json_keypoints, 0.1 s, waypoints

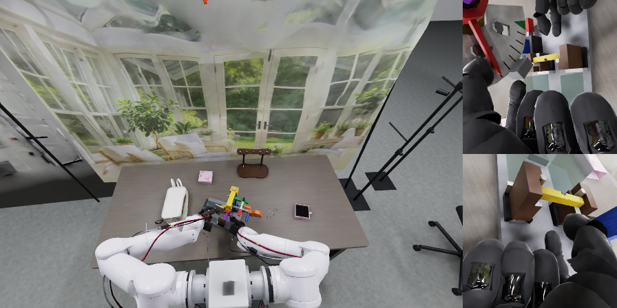R 407 -23 64, 88 47 -3, 1 4 100, 17, tips -13 -138 204, -3 -154 195, -10 -118 108, 4 -116 106, 15 -113 97. L 407 58 181, 44 -88 -15, 41 35 -84, 31, tips -18 137 199, -6 165 187, -8 128 111, 4 125 96, 20 119 86. Camera -103 -8 1268, 65 -3 -76, -5 -100 -1
{"right": {"points": [301.6, -80.2, 68.0, 407.0, -24.2, 45.9, 407.5, -22.7, 82.6], "thumb": [-13.3, -137.9, 203.5], "index": [-3.3, -154.4, 195.2], "middle": [-9.8, -117.6, 108.0], "ring": [4.2, -115.6, 106.4], "little": [15.3, -112.7, 96.7]}, "left": {"points": [353.8, 164.3, 199.9, 417.4, 67.4, 159.9, 396.4, 49.3, 202.7], "thumb": [-18.4, 137.1, 198.7], "index": [-5.5, 164.8, 187.3], "middle": [-7.8, 128.4, 111.3], "ring": [4.3, 124.9, 96.3], "little": [20.3, 118.7, 86.2]}}

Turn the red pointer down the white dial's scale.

{"right": {"points": [302.8, -80.6, 68.5, 407.6, -23.7, 44.6, 408.4, -22.4, 84.0], "thumb": [-12.7, -138.4, 203.3], "index": [-2.9, -153.6, 194.8], "middle": [-9.7, -117.6, 108.1], "ring": [4.2, -115.5, 106.5], "little": [15.1, -112.8, 96.4]}, "left": {"points": [353.4, 162.8, 193.8, 416.7, 65.3, 154.8, 395.5, 47.7, 196.5], "thumb": [-18.9, 136.7, 198.9], "index": [-5.9, 165.4, 187.6], "middle": [-8.0, 128.5, 111.1]}}
